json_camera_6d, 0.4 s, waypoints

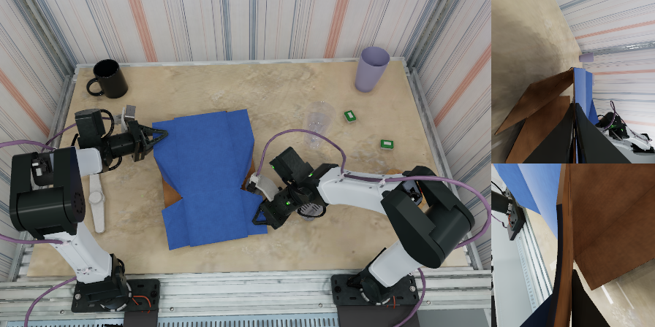R 28 145 932, -63 52 57, 45 -36 82, 2. L -216 -76 976, 85 -27 45, 28 -49 -83, 3. Camera 936, -1 -50 -87
{"right": {"position": [0.028, 0.145, 0.932], "rotation": [-0.630, -0.777, 0.005, 0.449, -0.359, 0.819], "gripper": 0.002}, "left": {"position": [-0.216, -0.076, 0.976], "rotation": [-0.445, -0.831, 0.335, 0.284, -0.486, -0.826], "gripper": 0.003}}

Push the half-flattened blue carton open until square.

{"right": {"position": [0.045, 0.084, 0.960], "rotation": [-0.723, -0.508, -0.468, 0.084, -0.737, 0.670], "gripper": 0.000}, "left": {"position": [-0.246, -0.038, 0.934], "rotation": [-0.742, -0.619, 0.258, 0.238, -0.603, -0.761], "gripper": 0.000}}
